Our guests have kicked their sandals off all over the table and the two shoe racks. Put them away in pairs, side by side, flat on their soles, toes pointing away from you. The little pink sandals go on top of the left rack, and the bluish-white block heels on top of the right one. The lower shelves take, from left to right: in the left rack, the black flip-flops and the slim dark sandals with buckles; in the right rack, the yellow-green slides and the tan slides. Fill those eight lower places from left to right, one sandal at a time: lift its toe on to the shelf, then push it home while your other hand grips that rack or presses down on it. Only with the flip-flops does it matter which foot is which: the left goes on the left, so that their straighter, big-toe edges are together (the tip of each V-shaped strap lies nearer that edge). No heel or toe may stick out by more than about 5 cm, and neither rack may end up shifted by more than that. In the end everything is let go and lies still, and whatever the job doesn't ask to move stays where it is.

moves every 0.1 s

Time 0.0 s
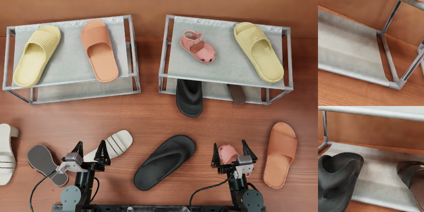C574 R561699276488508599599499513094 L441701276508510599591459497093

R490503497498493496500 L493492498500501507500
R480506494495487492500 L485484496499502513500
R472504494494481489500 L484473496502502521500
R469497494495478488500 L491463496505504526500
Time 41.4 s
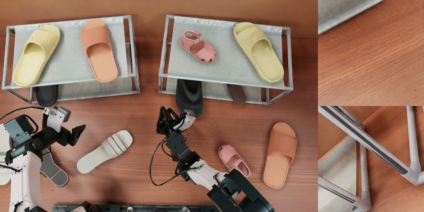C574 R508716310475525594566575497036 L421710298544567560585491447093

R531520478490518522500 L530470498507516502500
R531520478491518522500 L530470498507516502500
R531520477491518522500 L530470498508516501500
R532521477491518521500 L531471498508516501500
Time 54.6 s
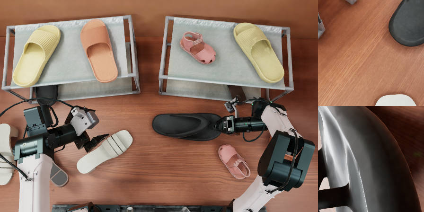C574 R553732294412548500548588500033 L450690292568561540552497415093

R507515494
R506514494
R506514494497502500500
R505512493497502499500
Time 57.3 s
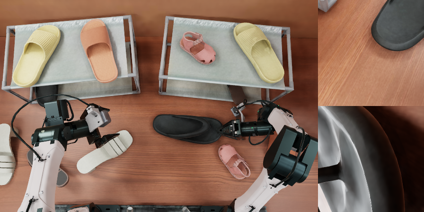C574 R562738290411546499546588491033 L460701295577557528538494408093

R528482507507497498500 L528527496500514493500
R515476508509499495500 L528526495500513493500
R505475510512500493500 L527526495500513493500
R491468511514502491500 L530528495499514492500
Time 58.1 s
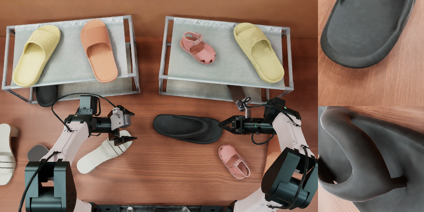C574 R560724295419557513559581506033 L476720296587549504511488401093

R477474506503506499500 L522512504504511495500
R472470507504505499500 L525516508505513497500
R469466508505504499500 L526517510505513499500
R470466509505505500500 L523517515508514502500
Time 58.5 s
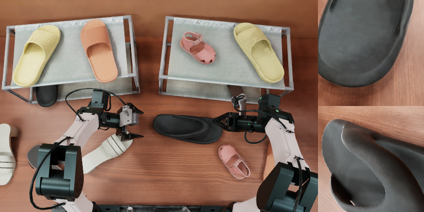C574 R553718299422560520562578510033 L484726299587548495499491400093

R470468509504505500500 L519518517510514505500
R468468511503505500500 L511514511509510505500
R466467513503505500500 L505509505506506503500
R466467513503506499500 L501505500503503501500
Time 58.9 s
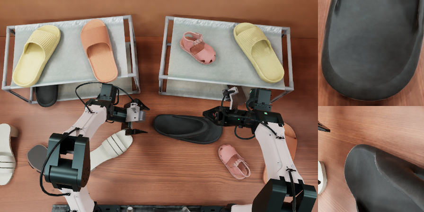C574 R543710304423559526563576514033 L488729303585552491490498400093

R477475509501506499500 L501504499
R478474511501506499500 L501504498
R476473516503507498500 L501503498
R470466521506506498500 L501503498
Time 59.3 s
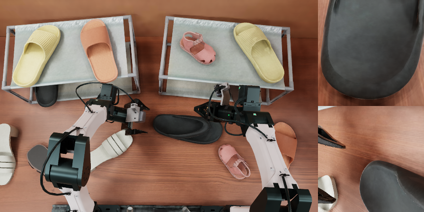C574 R534707307425560529565576511033 L488730303585552490489499401093

R478466517506506498500 L501501499
R479463521508507498500
R476461524509507498500
R470457527510507498500
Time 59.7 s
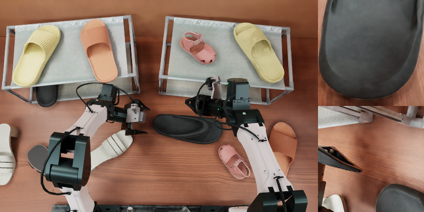C574 R526701313428560535567574513033 L488730302585552490489499401093

R479464521508506498500
R479469522507508498500
R476471526507509498500
R469468530508509498500
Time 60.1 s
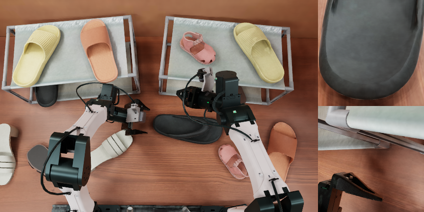C574 R518693319430558542569571514033 L488730303585552490489499401093

R478476524506507498500
R479479525506508498500
R475478529507509498500
R467475532508509499500
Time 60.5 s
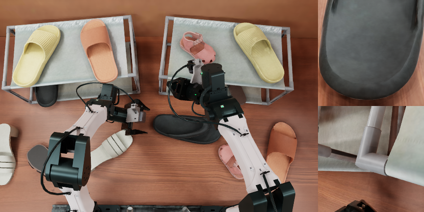C574 R510690326434558548571569514033 L488730303585552490489499401093

R477478524507508499500
R478481525507509499500
R475481529507509499500
R467481533508509499500
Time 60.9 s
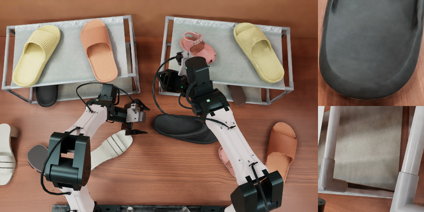C574 R501688334438557553573567513033 L488730303585552490489499401093

R476484525507508499500
R478487524506508498500
R479487525506508498500
R477489525505508498500
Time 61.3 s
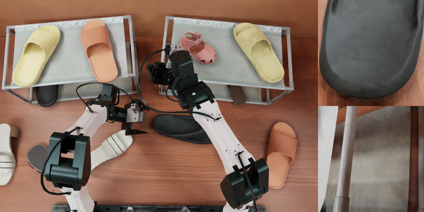C574 R493688341442556558575565512033 L488730303585552490489499401093

R479493520504507498500
R483491517504506498500
R487490515504506499500
R489489512504505499500
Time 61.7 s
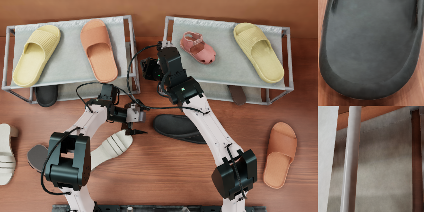C574 R489690346445557561577563509033 L488730303585552490489499401093

R490490510503504499500
R490490509503504499500
R490490509503503499500
R490490508503503499500
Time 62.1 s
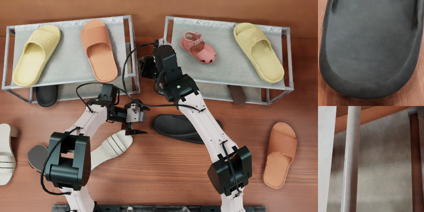C574 R487692348447559562578562508033 L488730303585552490489499401093

R490490508503503500500
R492489505503503500500
R494488504503503500500
R495487503503502500500
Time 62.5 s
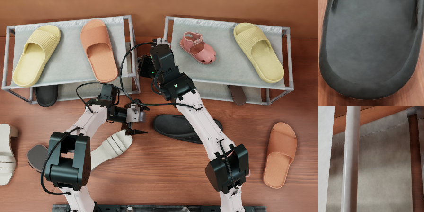C574 R486692349449559562579561507033 L488730303585552490489499401093

R495486503503502501500
R495487502503502501500
R495488502503502501500
R496490502
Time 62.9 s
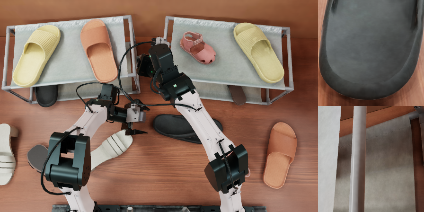C574 R485691349449558564579561507033 L488730303585552490489499401093

R498493501
R500496501
hold
hold
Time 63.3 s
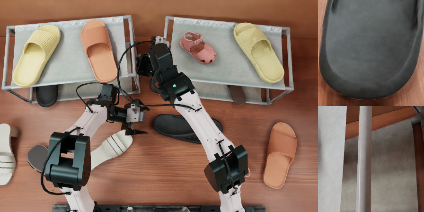C574 R485689350450557565579561507033 L488730303585552490489499401093

hold
L506505500
L510508500500501500500
L512510498
L507508498
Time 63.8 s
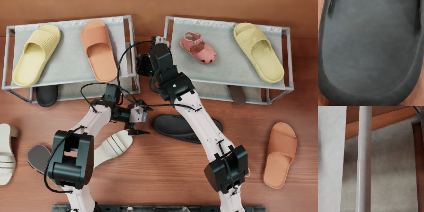C574 R485689350450557565579561507033 L491732303585552489487500401093

L503508498
L501510498
L502512497
L502513495498500501500
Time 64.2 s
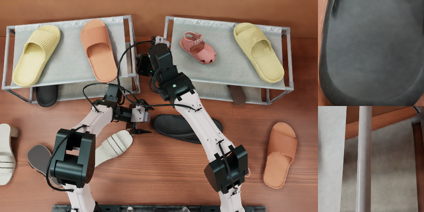C574 R485689350450557565579561507033 L492733304585552489487500401093

L502513494
L501512494
L500510494
L498508493
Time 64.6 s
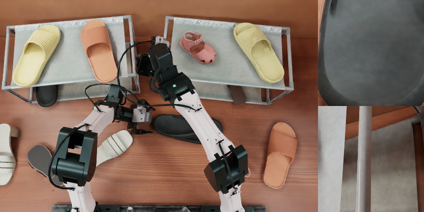C574 R485689350450557565579561507033 L493735304585552489487500401093

L498507493
L498507494
L498507494
L498506494
L498505495
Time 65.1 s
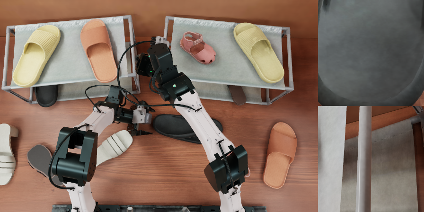C574 R485689350450557565579561507033 L493736302585552488487499401093

L499503498
L499502499
hold
hold
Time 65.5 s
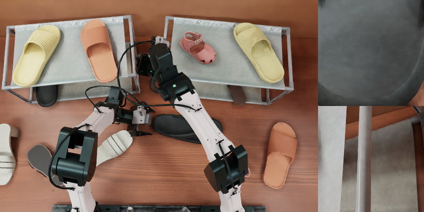C574 R485689350450557565579561507033 L493737302585552488487498401093

hold
hold
hold
R495505502 L504500500
R491510504 L509501500
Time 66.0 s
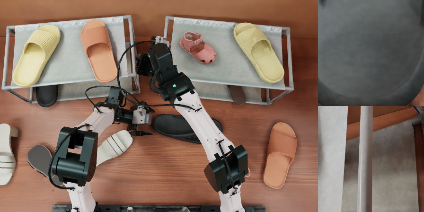C574 R484689350449556565578562507033 L493737302584552489487499401093

R487516506 L513501499
R485523506 L514501498
R487525506 L513501497
R490522506 L512501498
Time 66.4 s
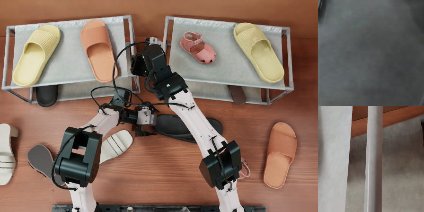C574 R479694351448557564578562509033 L498737302585552489487500401093

R493516506 L512501498
R494513506 L512501498
R495512505 L511501498
R495512504 L509501498
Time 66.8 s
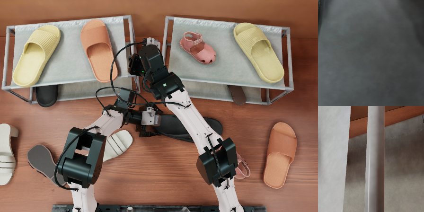C574 R477696353448556564578562509033 L502738301585552489487500401093

R497511503 L505501498
R499510502 L502501499
R500508502
R500508502
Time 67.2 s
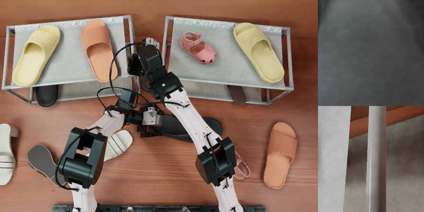C574 R477697353448556565578562509033 L502738301584552489487499401093

R500508501 L497500500500501500472
R500508501 L493499501500501500472
R500507501499501499466 L493499501500501500478
R500506501499501499466 L495499502501501500478
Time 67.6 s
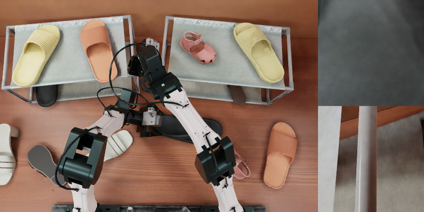C574 R477698353450557565579561507012 L502738301584552488486498401088

R500502501500500500489 L496499503501500500478
R500502500499500500489 L496499503
R500503500499500500489 L496499503
R500502500 L496494503
R500502500 L497489503
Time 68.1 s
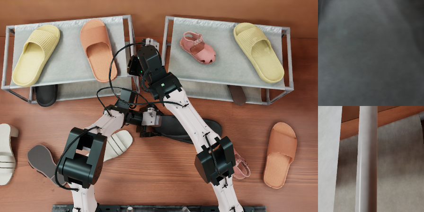C574 R477698353449557565579561507012 L502738300584552487486497401088

R500502500 L497482504
R500502499 L498477505
R501502499 L499476506504500499490
R501502499 L500473508506500499490
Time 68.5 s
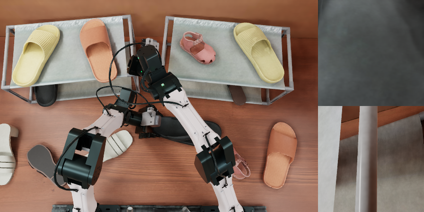C574 R476698354449557565579561507012 L501737299583553484486492401088

R501502499 L501471510507500498490
R501502499 L501469511507500497490
R500502499 L502468511508500497490
R501502499 L503466512508500496490
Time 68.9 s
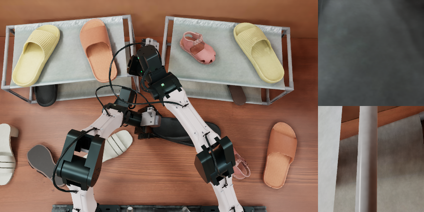C574 R476698354449557565579561507012 L500736298582555483487490401088

R501502499 L503464512509500496490
R500502499 L504465512509500495490
R500502499 L504468512508500495490
R501502499 L504471511507500495490
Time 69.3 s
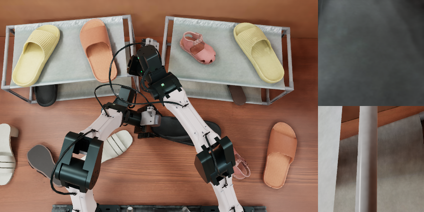C574 R476698354449557565579561507012 L500733298582555484487491401088

L504473511507500495490
R500502499 L504473511507500495490
R501502500 L504473511507500495490
L503476509506500495490
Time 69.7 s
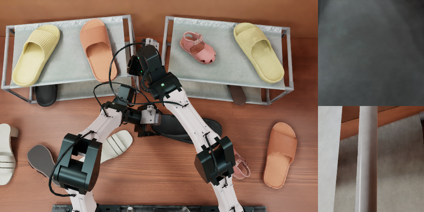C574 R476698354449557565579561507012 L501730300583555486487495401088

L502483505504500496490
L501493502
hold
hold
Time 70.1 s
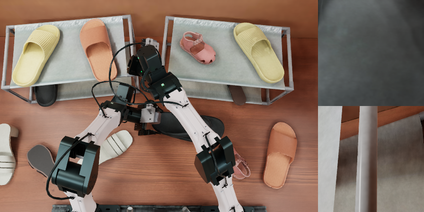C574 R476698354449557565579561507012 L501726301584553487486498401088

hold
hold
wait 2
L494499497499498501490
L488498493498495501490
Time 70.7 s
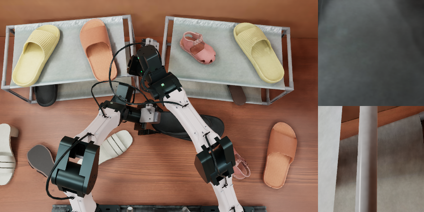C574 R476698354449557565579561507012 L500726301585552489487499401088

L481495488497491501490
L477494483495488502490
L473495481493486503490
L471496480491485504490
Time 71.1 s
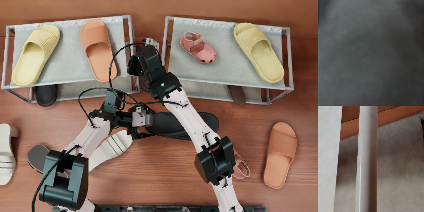C574 R476698354449557565579561507012 L493721298586552498499498400088

L470498481491484504490
L470499481491483505490
L469499481491483505490
L468500482491483505490
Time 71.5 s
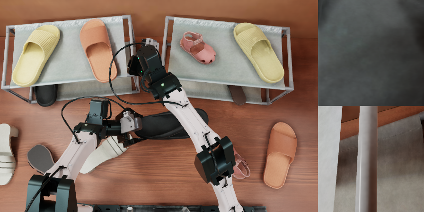C574 R476698354449557565579561507012 L483717293584553510516493402088

L468501482491484506490
L468503481491485506490
L468503481492485507490
L468503481492486507490
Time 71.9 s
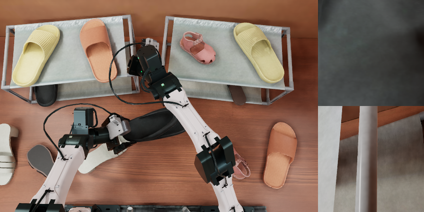C574 R476698354449557565579561507012 L472713289579557521533489406088

L469503480492486507490
L469504480493487507490
L469504479493487508490
L469504479493488508490
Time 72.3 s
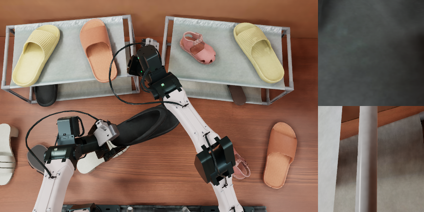C574 R476698354449557565579561507012 L462710283573562530547487413088

L470504479493487508490
L470505479494488508490
L470505479494487508490
L470505479495487508490
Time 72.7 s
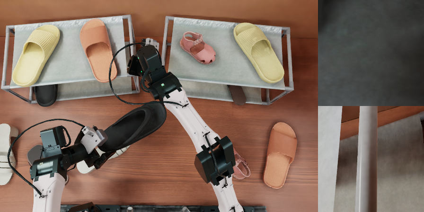C574 R476698354449557565579561507012 L452706278564567539561488422088

L469505480495485507490
L468505481495484507490
L467507484496482507490
L467508486496481507490
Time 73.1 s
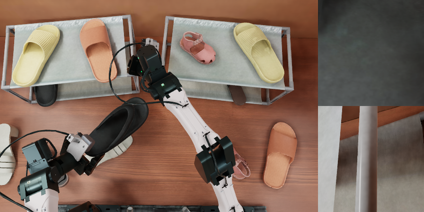C574 R476698354449557565579561507012 L441703274550569552576494435088

L466509489495479506490
L465511491494477505490
L465514495493476503490
L464516499493476503490
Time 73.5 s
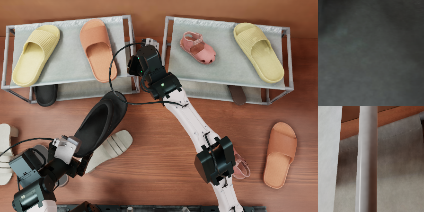C574 R476698354449557565579561507012 L430701274533570563589500454088

L466518502491476501490
L468520503490477500490
L470523506490477499490
L470525507489477498490
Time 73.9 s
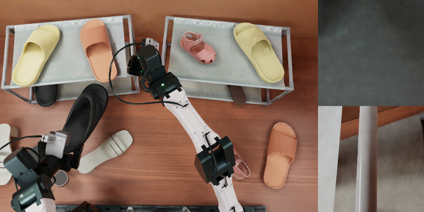C574 R476698354449557565579561507012 L421702278518571568596501473088

L474527506489478498490
L477528507489479498490
L480527507489480498490
L483529506489481497490
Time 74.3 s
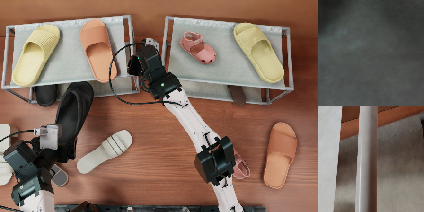C574 R476698354449557565579561507012 L414705283506573568600499492088

L485527505489483498490
L487525504490484499490
L489525505491486500490
L490524507492488501490
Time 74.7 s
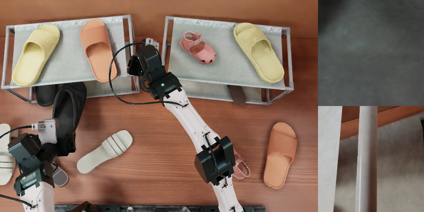C574 R476698354449557565579561507012 L411708287500575566600497504088

L492528507492491501490
L494530508493494501490
L495531509493495501490
L497533509493496501490
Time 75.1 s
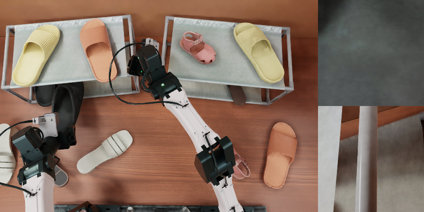C574 R476698354449557565579561507012 L409712292497575566600496508088

L498533508492497501490
L498531506492497501490
L498528506494497502490
L497524508496497502490
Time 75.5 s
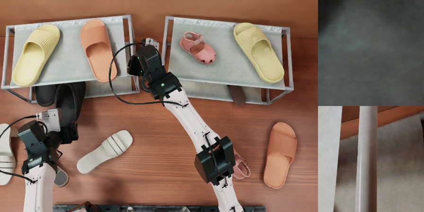C574 R476698354449557565579561507012 L408717297497575566600496509088

L497525511497497502490
L498529512497497502490
L498531520499498502490
L497533526499497502490
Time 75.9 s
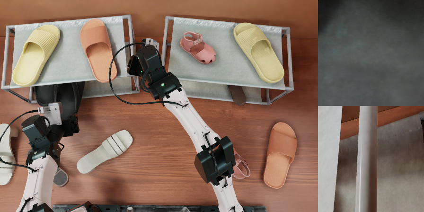C574 R476698354449557565579561507012 L407721306497570571600497508088

L497534525498497501490
L496530529502497502490
L493521535508497504490
L495521532508497503490
